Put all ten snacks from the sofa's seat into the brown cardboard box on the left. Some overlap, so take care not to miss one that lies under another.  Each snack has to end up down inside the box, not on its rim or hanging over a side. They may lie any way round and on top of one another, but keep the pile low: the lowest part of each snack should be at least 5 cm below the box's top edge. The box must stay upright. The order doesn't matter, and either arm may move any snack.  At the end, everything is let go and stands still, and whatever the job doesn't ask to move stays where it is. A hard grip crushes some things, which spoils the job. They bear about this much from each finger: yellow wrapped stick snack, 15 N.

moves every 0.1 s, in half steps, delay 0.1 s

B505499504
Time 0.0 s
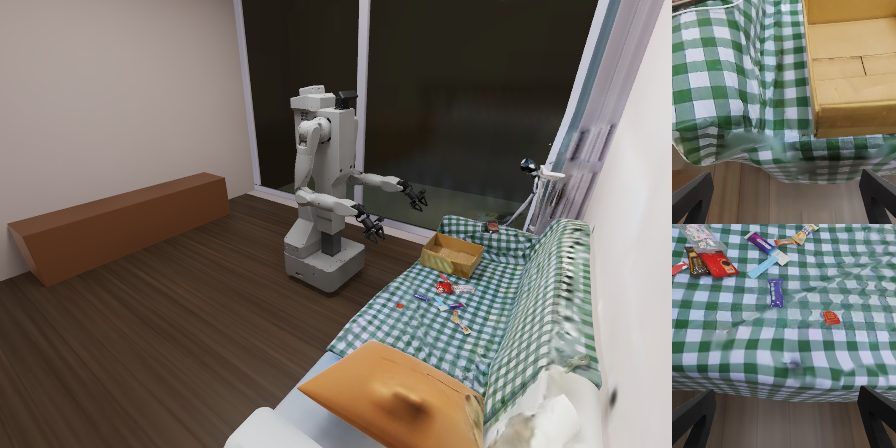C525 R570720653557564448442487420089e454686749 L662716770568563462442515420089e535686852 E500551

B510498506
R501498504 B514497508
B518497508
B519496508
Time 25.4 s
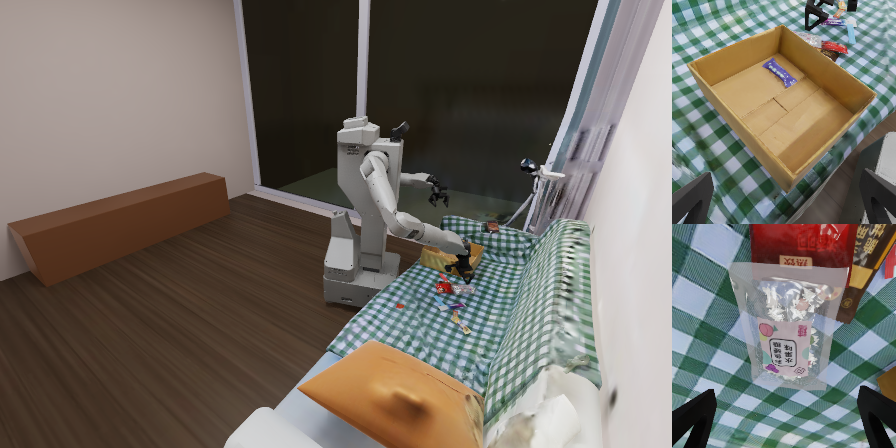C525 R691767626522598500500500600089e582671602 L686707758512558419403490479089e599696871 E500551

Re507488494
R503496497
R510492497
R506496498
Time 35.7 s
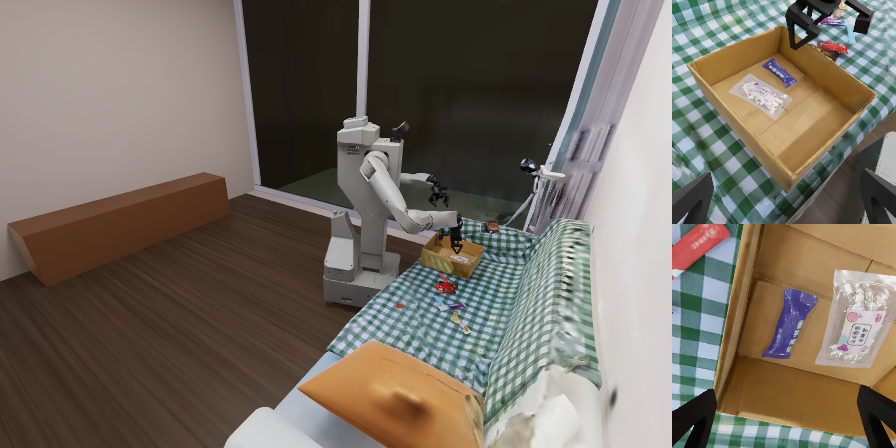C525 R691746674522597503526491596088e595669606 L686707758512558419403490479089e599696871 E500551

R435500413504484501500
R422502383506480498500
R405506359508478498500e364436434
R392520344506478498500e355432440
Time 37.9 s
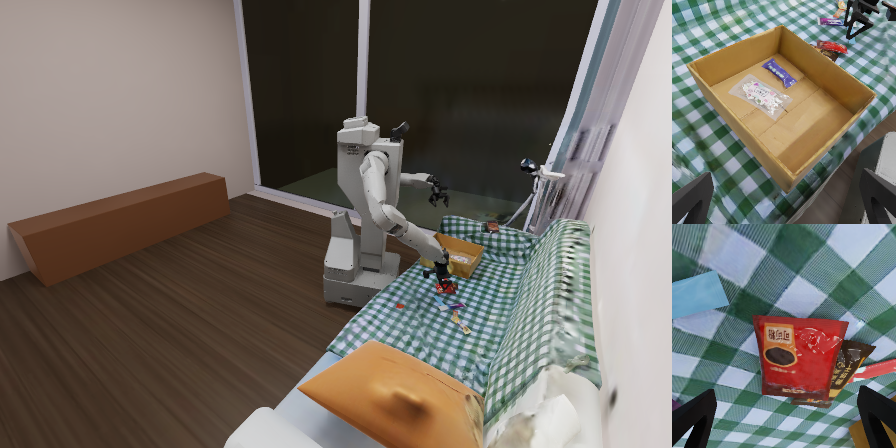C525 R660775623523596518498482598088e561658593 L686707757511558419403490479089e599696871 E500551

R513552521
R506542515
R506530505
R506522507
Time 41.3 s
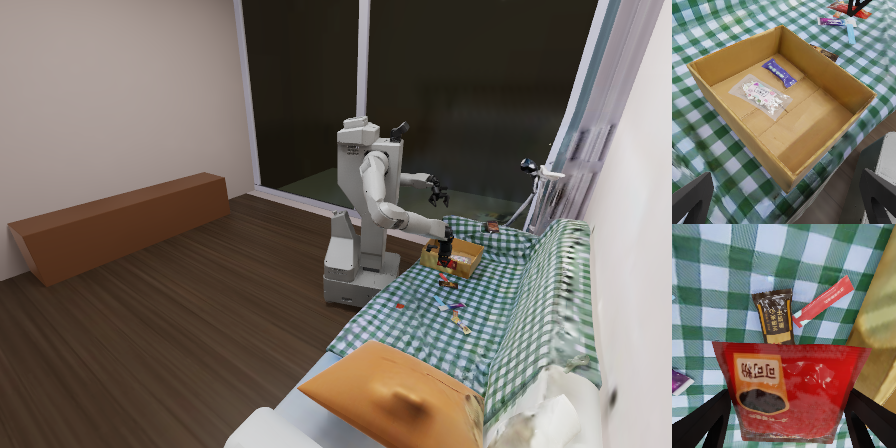C525 R665743640519598511544482588070e562655592 L686707757511558419403490479089e599696871 E500551

R531440576501538502500
R533454592501540502500
R537460597500544500500
R539472605500544500500
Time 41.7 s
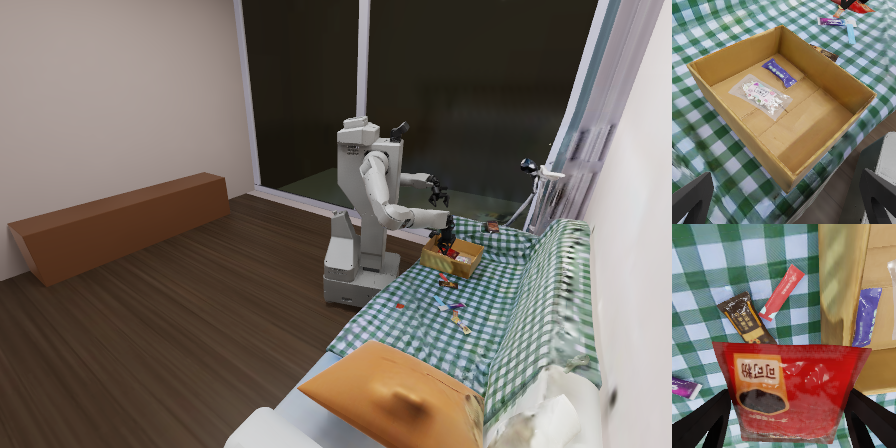C525 R670735656519598503570484569070e571660594 L686707757511558419403490479089e599696871 E500551

R526482576502528499500
R526488574502528499500e554550536
R518490547500526500500e538540529
R524496574500534494500
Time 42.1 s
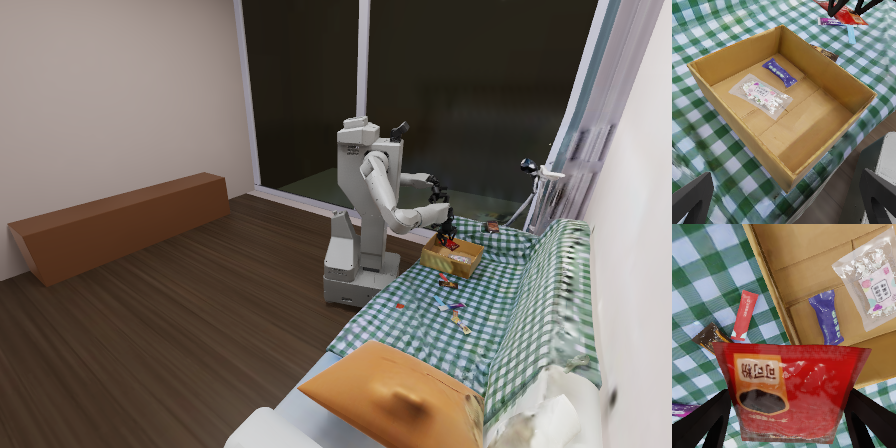C525 R675731671520598500584483552070e583668601 L686707758512558419403490479089e599696871 E500551

R516502560500524494500
R523500587502532491500
R526508580502536487500
R525516578503534482500e537556554
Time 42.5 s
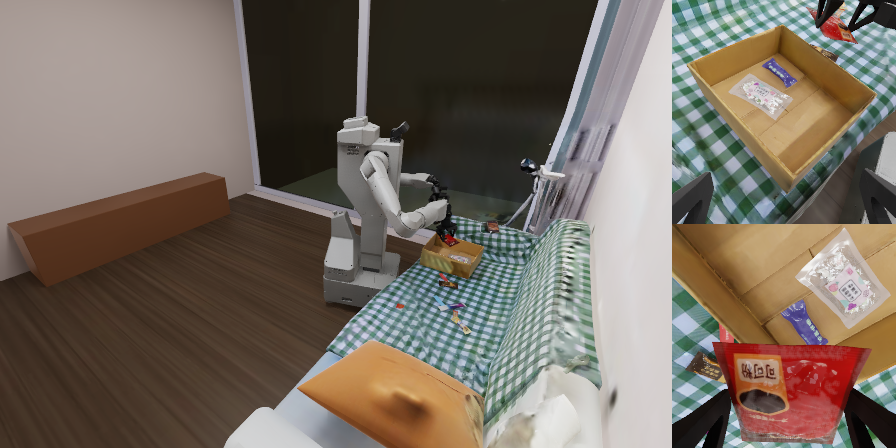C525 R679732685526596495592477531070e591677609 L686707758512558419403490479089e599696871 E500551

R513554567505530494500
R509586543505534509500
R511608522501538516500
R507614517499538519500e503576574
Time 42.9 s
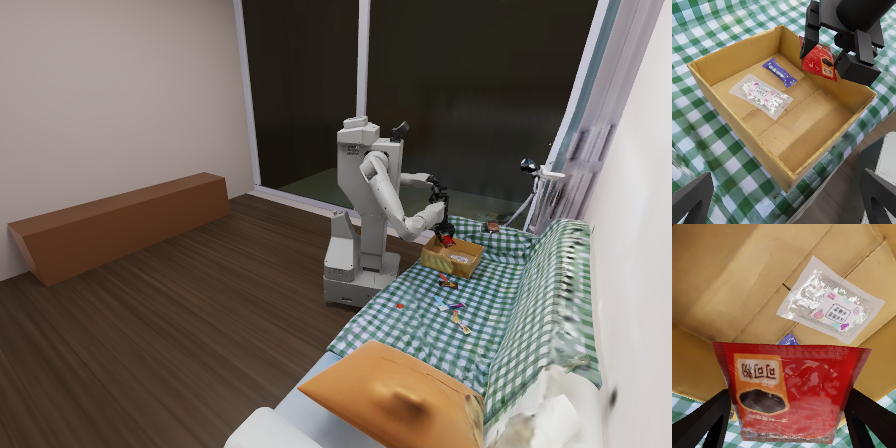C525 R681747696523597492597478508070e596689621 L686707758512558419403490479089e599696871 E500551

R505612509499530511500e480580573
R498618509501524504500e464580569
R492600507501514504500
R486576502499506504500
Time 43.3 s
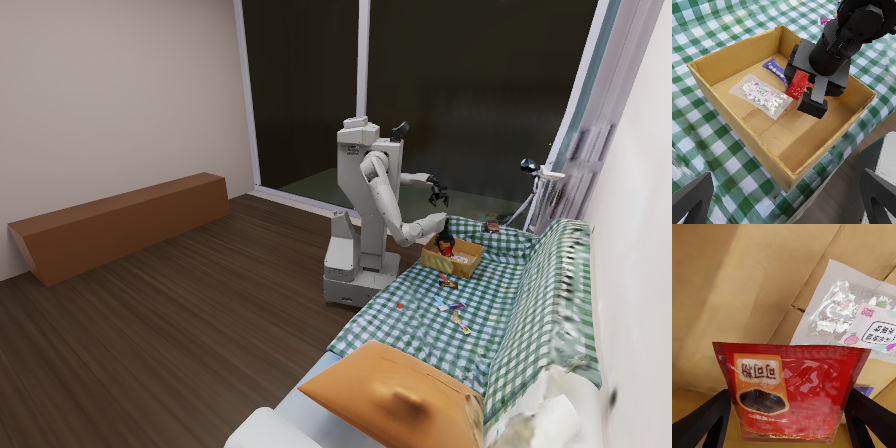C525 R680771698516598488598483492070e593701633 L686707758512558419403490479089e599696871 E500551

R500540494e475534530
R512518490e477530528
R505512496500502500516
R492514502501500504516
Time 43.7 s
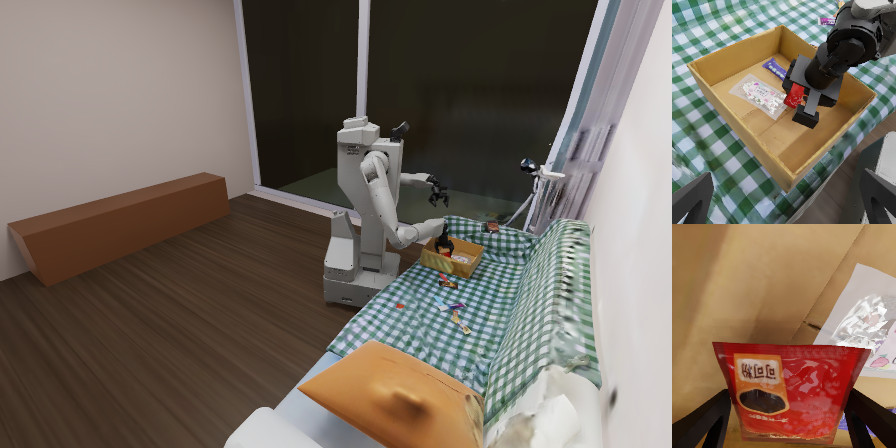C525 R682773697518598487598481491075e589706637 L686707758512558419403490479089e599696871 E500551

R499502496501500502510
R504500491e492510507
R505498490e492510507
R502502491
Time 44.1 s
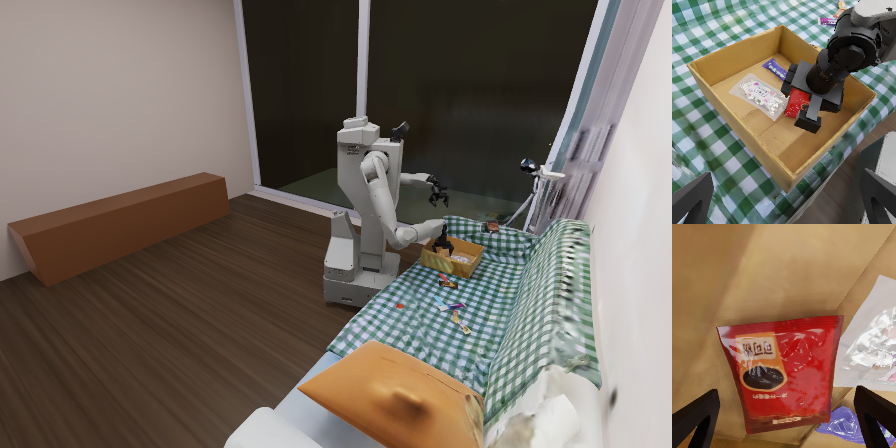C525 R682774697517598488598481491084e588707639 L686707758512558419403490479089e599696871 E500551

R496504495
R501500496
R503500495
R501500498
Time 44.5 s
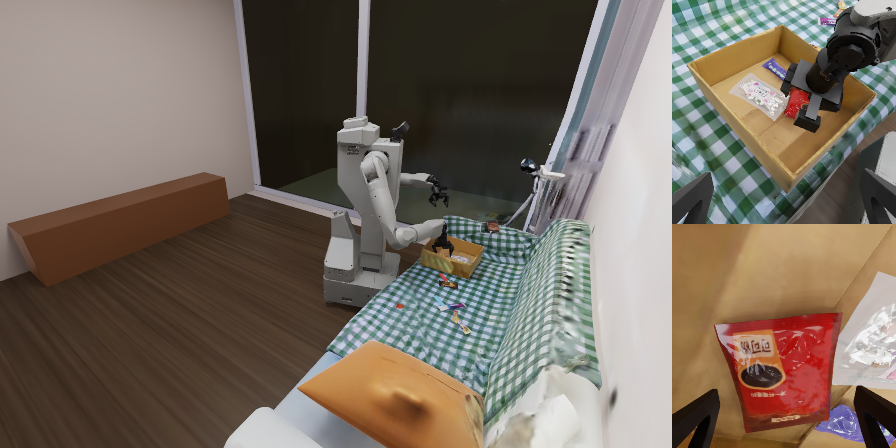C525 R682774697517598488598482491084e588708639 L686707758512558419403490479089e599696871 E500551

hold
hold
hold
R502476499
R500450500
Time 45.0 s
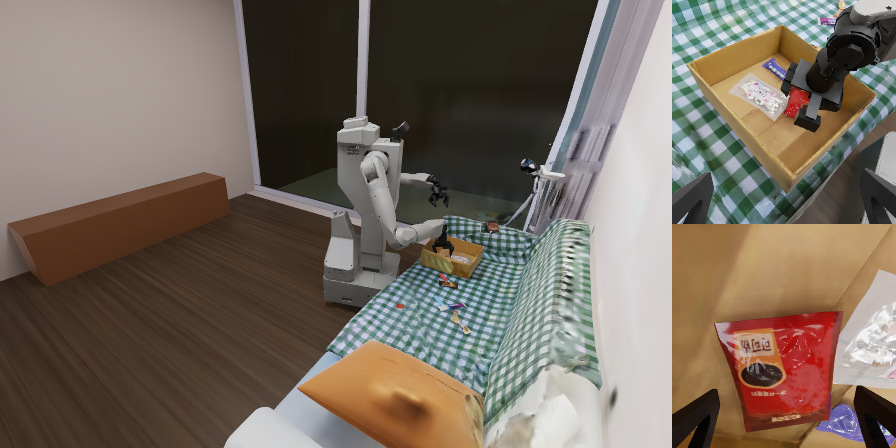C525 R681774697515598488598484491084e588707638 L686707758512558419403490479089e599696871 E500551

R504418493498488499495
R511396480497478497495e512472463
R512402457495468497492e504466451
R507420446495464497495
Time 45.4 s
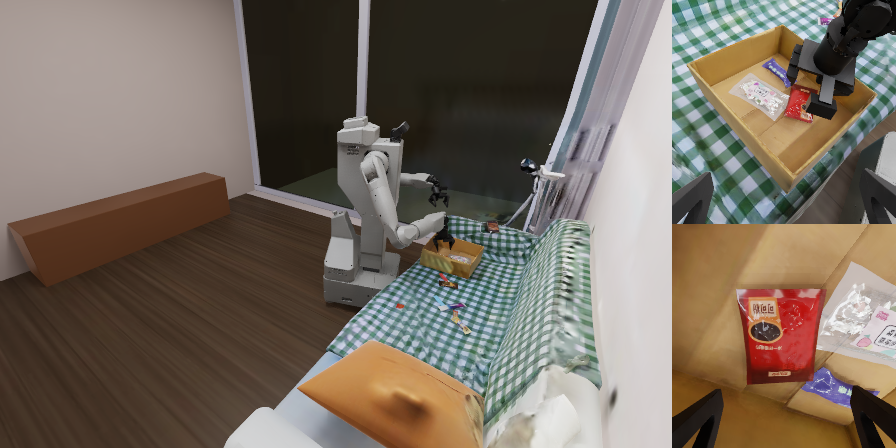C525 R682754694518598490598483509076e589701630 L686707758512558419403490479089e599696871 E500551

R494448431493458504500
R497460413491456505500
R499478396491446505500
R499490384490438503500e469424415
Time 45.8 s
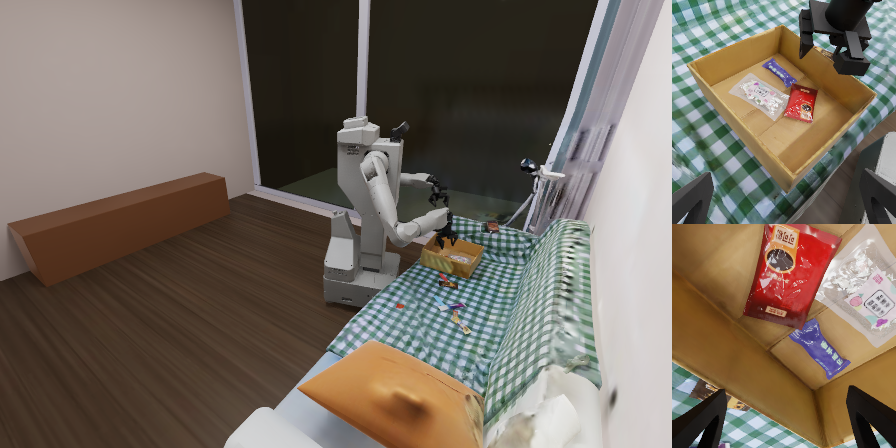C525 R681747681517598491591488540075e586692619 L686707758512558419403490479089e599696871 E500551

R495500376490438503500e464422419
R496504372488436503500
R497512376488440503500
R498522380488444503500
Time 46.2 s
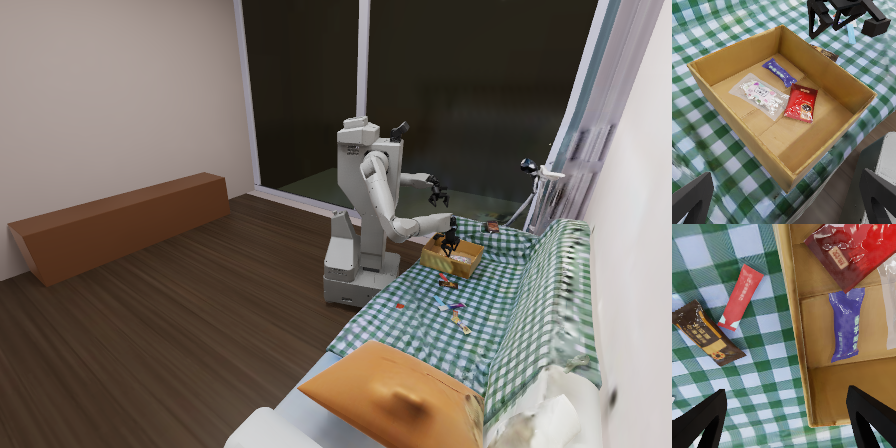C525 R680748659519598494562493578075e579679606 L686707758512558419403490479089e599696871 E500551

R496536395490452503500
R494544408492460502500
R496554430494470502500
R497562449497476503500
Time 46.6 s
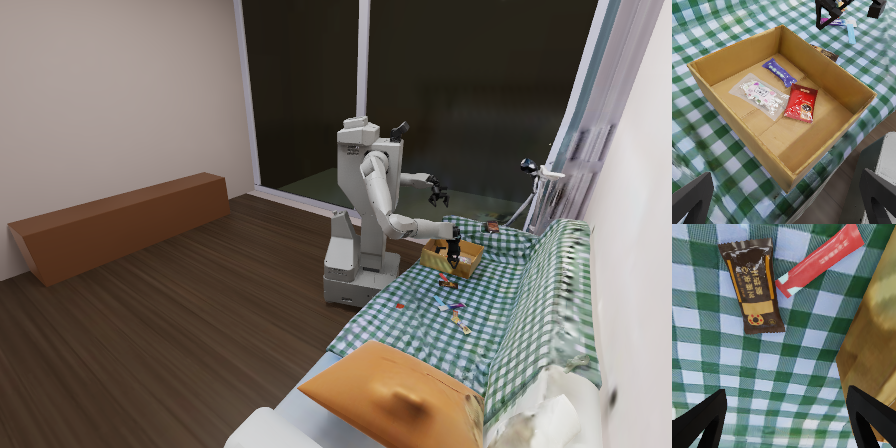C525 R680757640519598494536499593075e574673601 L686707758512558419403490479089e599696871 E500551

R497558476499486502500
R499552490
R501538504
R499530511
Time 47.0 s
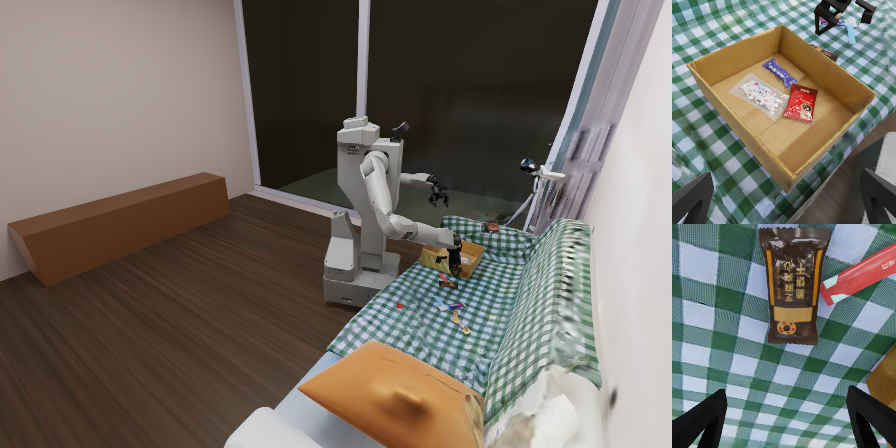C525 R679766636518598494529500596075e574674602 L686707758512558419403490479089e599696871 E500551

R500516506
R502508499e505494496
R501504502e505494496
hold
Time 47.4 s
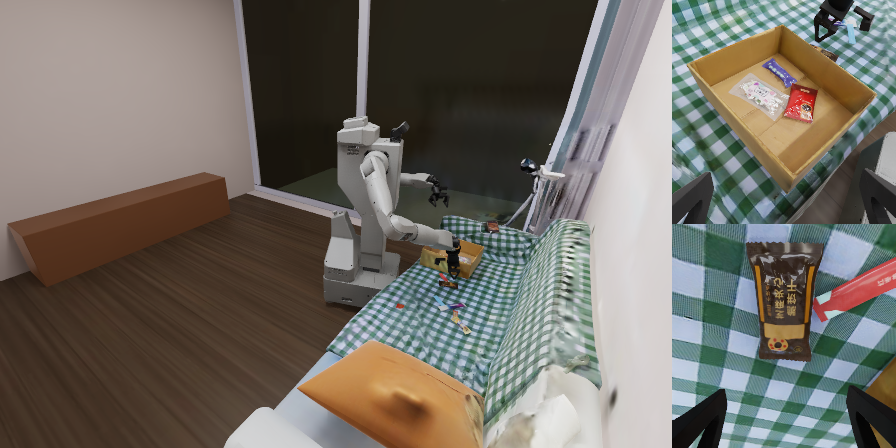C525 R678769637517598495528500596075e575675602 L686707758512558419403490479089e599696871 E500551

R510494499
R508496500
hold
hold
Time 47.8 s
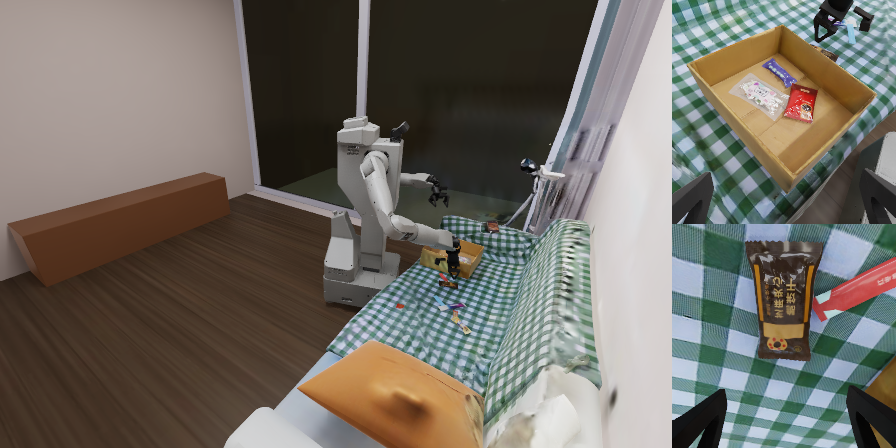C525 R679768637518598495529500596075e575675602 L686707758512558419403490479089e599696871 E500551

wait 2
R500532500
R501562498
R500578494
R496580507
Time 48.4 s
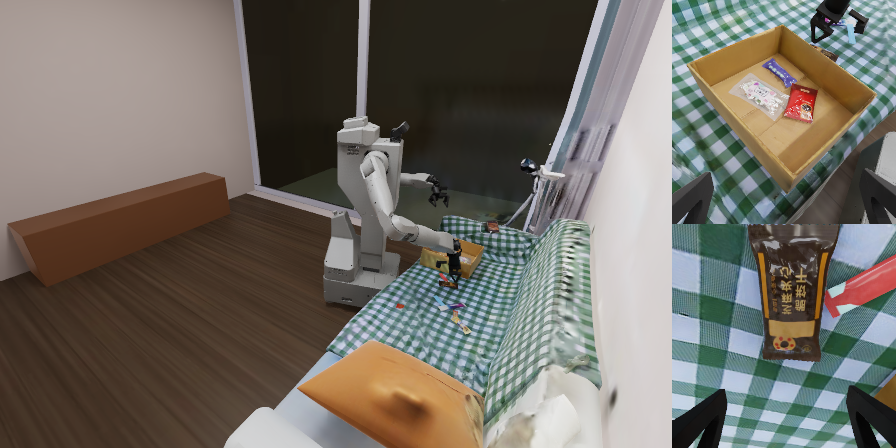C525 R681775635519598495530499595075e577677604 L686707758512558419403490479089e599696871 E500551

R498562507
R502546501
R504532501
R502526499e514504504
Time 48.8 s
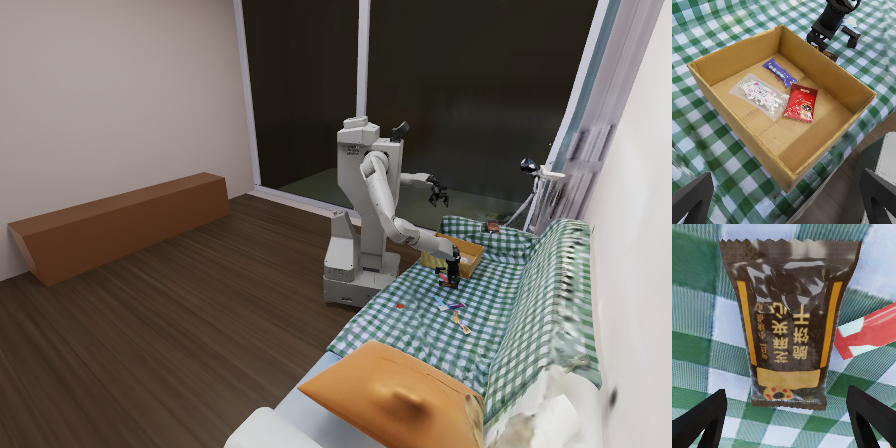C525 R681785635519598495530499595075e580681607 L686707758512558419403490479089e599696871 E500551

R497522503499498502495e513500502
R498516501499498502495
R502510499500498500490
R496510501500498500490
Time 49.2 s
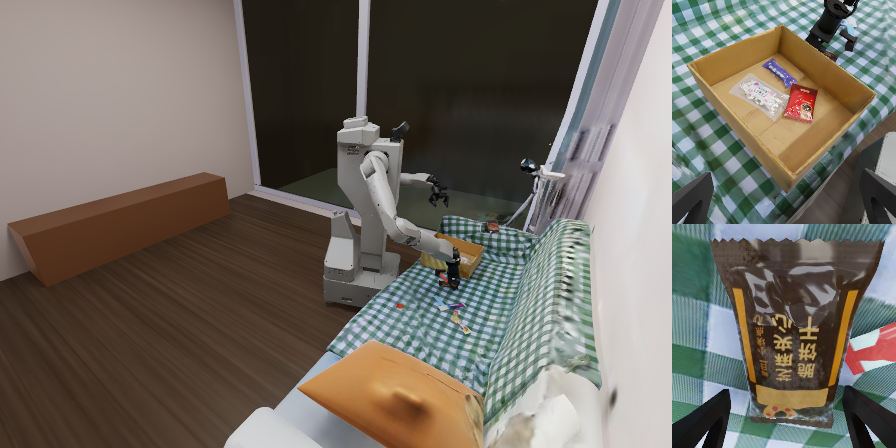C525 R682787635518598495529500596064e581681608 L686707757512558419403490479089e599696871 E500551

R496508501500500500490
R497508503500500500490
R497506503500500500490
R497506503501498502490
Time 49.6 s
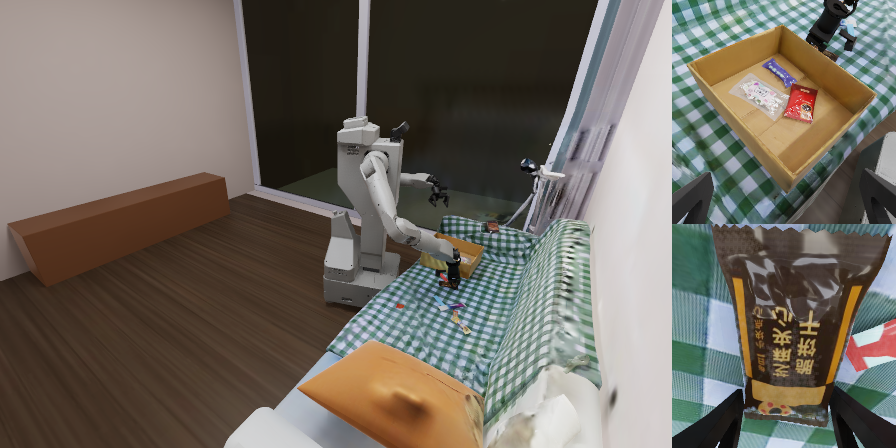C525 R682787635519598495529500596053e581681608 L686707757512558419403490479089e599696871 E500551

R497506503501498502495
R497506503500500500495
R497506503500500500495
R497506503501500502505
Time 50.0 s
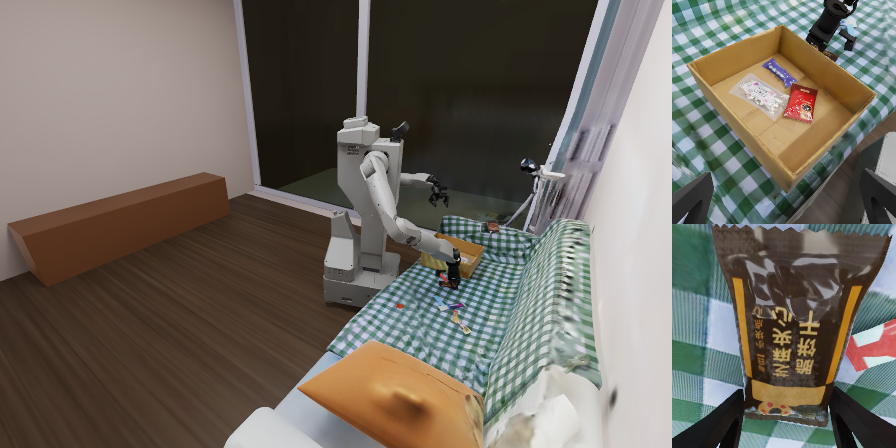C525 R682787635519598495529500596053e581680607 L686707757512558419403490479089e599696871 E500551

R497506503
R498504501
R498504501
R498504501
R498504501
R498504501
R498504501
R498504501
R498478501
R498450501
R504404501500502500500
R513372496499506498500
R529358493498510494500
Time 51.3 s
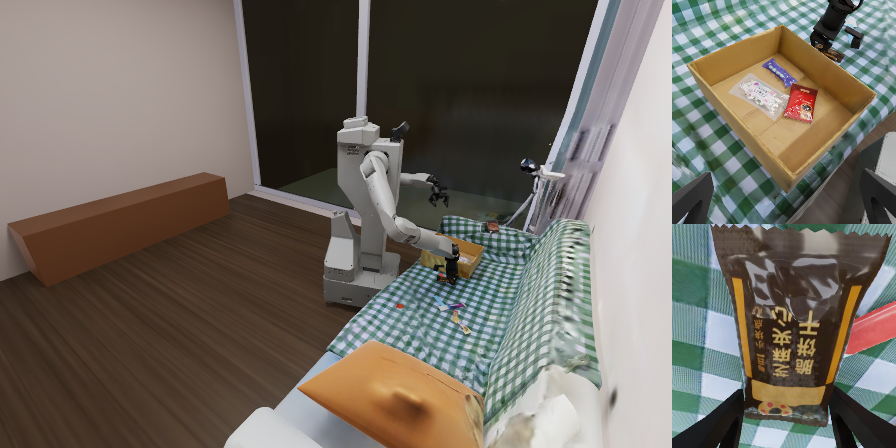C525 R680775639516599496531499595053e579677605 L686707757512558419403490479089e599696871 E500551

R531366506500510494500
R531390526501510498500
R535406535501512498500
R548424550503512497500
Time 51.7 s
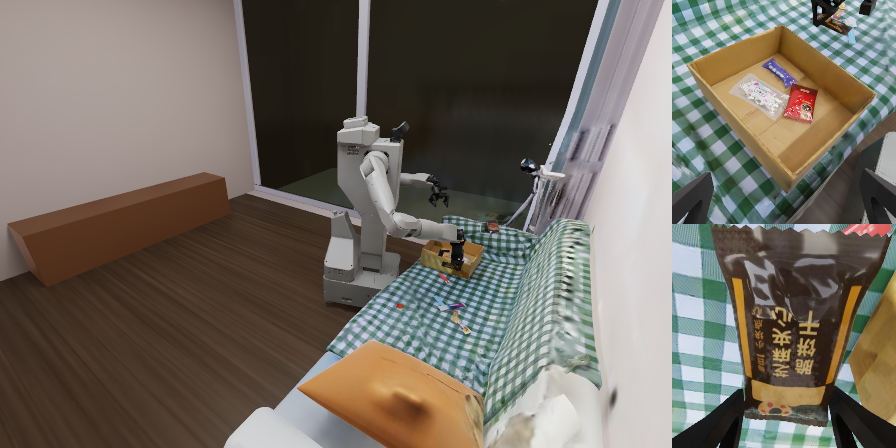C525 R684753641515599494539499592053e581671602 L686707757512558419403490479089e599696871 E500551

R555434561503510497500
R563454571501510496500
R565468579501510496500
R569486592503512497500
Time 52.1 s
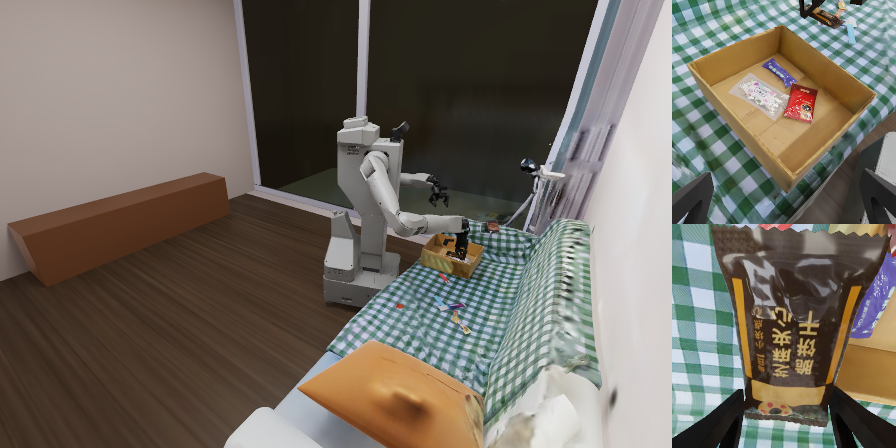C525 R694745655516598494545498589053e592674608 L686707757512558419403490479089e599696871 E500551

R575498593504514499500
R571514585504512499500
R562526578504510499500
R549546559502510499500
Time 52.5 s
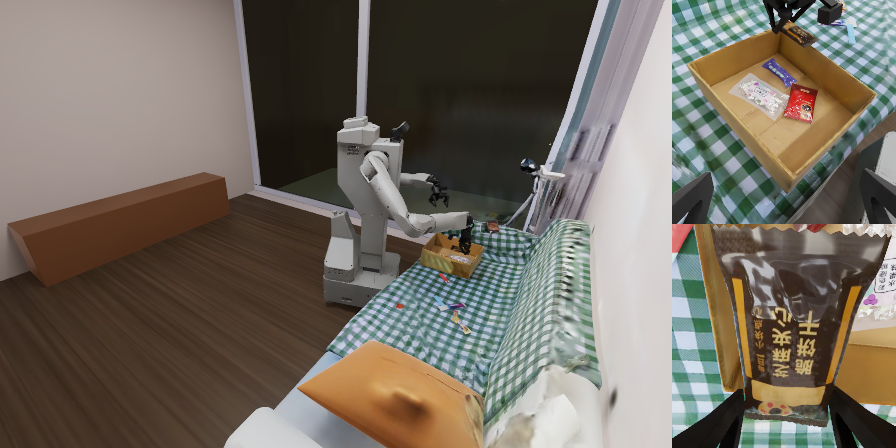C525 R707748673516599496553495585053e605681619 L686707757512558419403490479089e599696871 E500551

R538560545499508498500
R525576530500506500500
R513588517501506502500
R505574503
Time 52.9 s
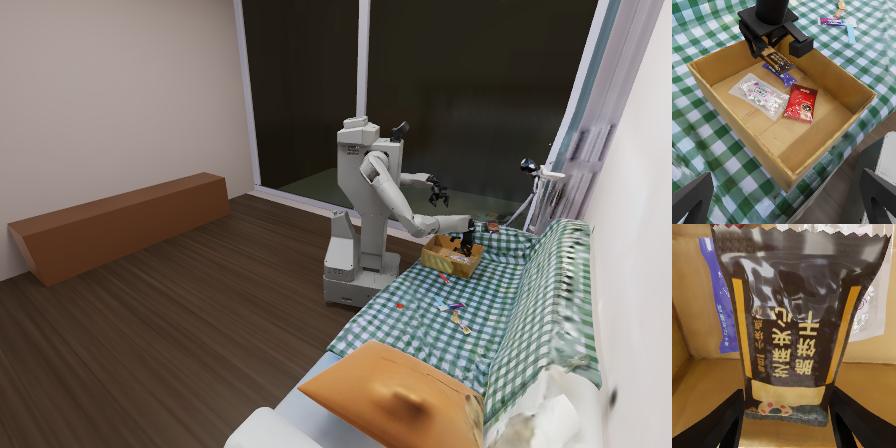C525 R713763681516599496556494583053e612686629 L686707757512558419403490479089e599696871 E500551

R501556498
R502534493
R505520494
R505508490499502498516
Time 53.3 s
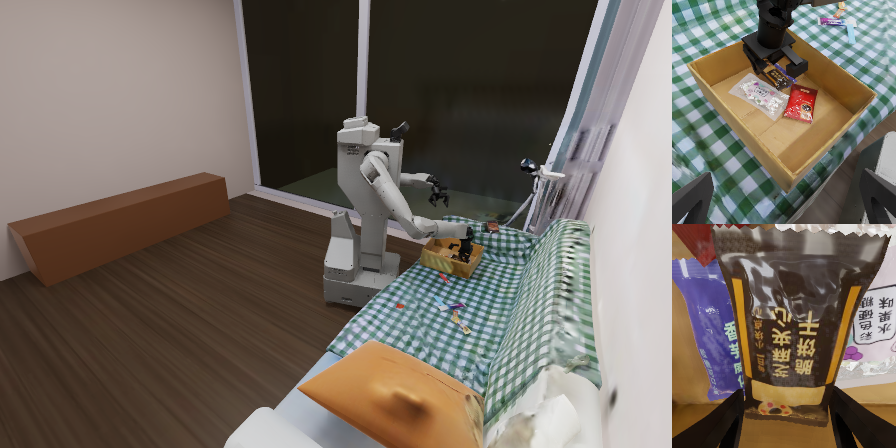C525 R712772679515599495557495582053e611690633 L686707757512558419403490479089e599696871 E500551

R505500496499502498516
R505498496499502498510
R505496494
R505496494
